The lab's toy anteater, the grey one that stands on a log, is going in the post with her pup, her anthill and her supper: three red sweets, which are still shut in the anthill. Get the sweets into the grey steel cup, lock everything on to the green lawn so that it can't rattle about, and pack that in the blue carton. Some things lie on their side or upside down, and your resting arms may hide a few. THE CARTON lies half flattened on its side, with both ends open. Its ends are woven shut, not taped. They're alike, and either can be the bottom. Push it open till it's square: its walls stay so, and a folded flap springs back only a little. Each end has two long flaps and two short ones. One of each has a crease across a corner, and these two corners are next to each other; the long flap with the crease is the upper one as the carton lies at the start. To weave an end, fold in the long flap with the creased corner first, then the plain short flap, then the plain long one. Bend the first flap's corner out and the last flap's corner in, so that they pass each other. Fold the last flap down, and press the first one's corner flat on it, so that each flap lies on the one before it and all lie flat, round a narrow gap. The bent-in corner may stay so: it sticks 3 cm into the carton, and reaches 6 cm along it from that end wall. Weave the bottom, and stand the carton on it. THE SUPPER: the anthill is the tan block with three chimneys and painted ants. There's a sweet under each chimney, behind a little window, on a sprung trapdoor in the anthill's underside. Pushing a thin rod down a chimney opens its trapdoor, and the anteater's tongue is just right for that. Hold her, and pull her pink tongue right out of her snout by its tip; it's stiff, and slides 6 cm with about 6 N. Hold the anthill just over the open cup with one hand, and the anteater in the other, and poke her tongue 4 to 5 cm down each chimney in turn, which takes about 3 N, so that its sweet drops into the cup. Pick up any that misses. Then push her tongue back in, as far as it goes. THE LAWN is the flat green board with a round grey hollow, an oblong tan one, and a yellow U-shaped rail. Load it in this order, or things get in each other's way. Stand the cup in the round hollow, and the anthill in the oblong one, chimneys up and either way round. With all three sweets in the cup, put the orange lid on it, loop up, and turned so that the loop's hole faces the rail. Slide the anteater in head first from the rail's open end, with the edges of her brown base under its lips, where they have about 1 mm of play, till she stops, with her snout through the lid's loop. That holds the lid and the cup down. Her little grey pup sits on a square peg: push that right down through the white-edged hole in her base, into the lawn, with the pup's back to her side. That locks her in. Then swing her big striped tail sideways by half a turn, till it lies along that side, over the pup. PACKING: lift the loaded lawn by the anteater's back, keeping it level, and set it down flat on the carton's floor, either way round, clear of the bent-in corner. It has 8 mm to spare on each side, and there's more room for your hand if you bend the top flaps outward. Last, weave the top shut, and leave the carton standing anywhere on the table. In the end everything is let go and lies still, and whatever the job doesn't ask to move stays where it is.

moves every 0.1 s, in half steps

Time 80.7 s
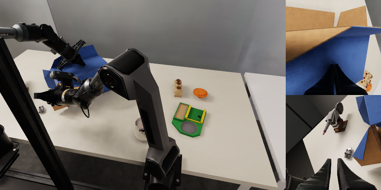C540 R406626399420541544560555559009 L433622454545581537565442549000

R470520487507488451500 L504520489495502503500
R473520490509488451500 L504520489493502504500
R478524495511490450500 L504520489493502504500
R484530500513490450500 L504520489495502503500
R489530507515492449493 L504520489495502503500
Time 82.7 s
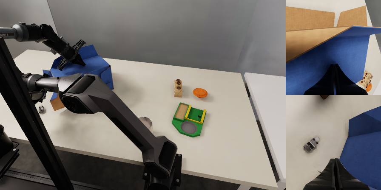C540 R396636412486576563543447573000 L433622454545581537565442549000

R508524523503500487500 L504520489493502504500
R506522525502502491500 L504520489495502503500
R508522527502502491500 L504520489495502503500
R512518524502502493500 L504520489495502503500
R511516522502502493500 L504520489493502504500
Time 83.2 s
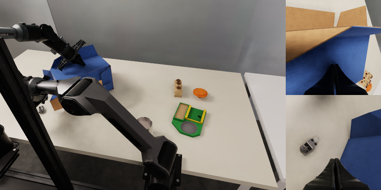C540 R396641415489576564538444574000 L433622454545581537565442549000

R507514521 L504520489493502504500
R505514519 L504520489495502503500
R505512519501502498500 L504520489495502503500
R504508516 L504520489493502504500
R505502513 L504520489493502504500
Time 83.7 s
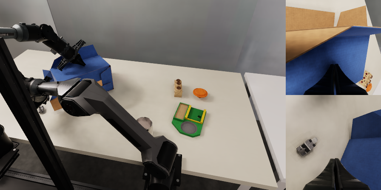C540 R396643418490576564536443574000 L433622454545581537565442549000

R507500511 L504520489495502503500
R506500509 L504520489495502503500
R506500509 L504520489493502504500
R506500509 L504520489493502504500
R506500509 L504520489495502503500
R506500509 L504520489495502503500
R506500509 L504520489493502504500
R506500507 L504520489493502504500
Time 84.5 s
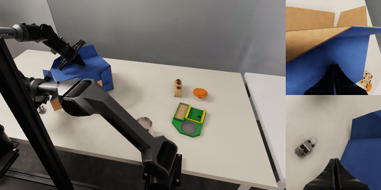C540 R396643418490576564536443574000 L433622454545581537565442549000

R505500505 L504520489495502503500
R505500503 L504520489495502503500
R504500501 L504520489495502503500
R506500501 L504520489493502504500
R506500501 L504520489493502504500
R506502501 L504520489495502503500
R506502501 L504520489495502503500
R504500501 L504520489493502504500
R506502501 L504520489493502504500
R506502499 L504520489495502503500
R504502499 L504520489495502503500
R525502477 L504520489493502504500
R545502454 L504520489493502504500
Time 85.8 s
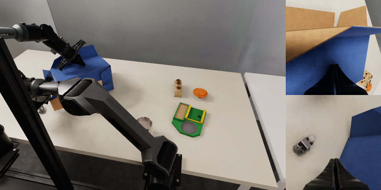C540 R399644418492576564536442573000 L433622454545581537565442549000

R535498457 L504520489495502503500
R534490453 L504520489495502503500
R545490448 L504520489493502504500
R538492460 L504520489493502504500
R547492472 L504520489495502503500
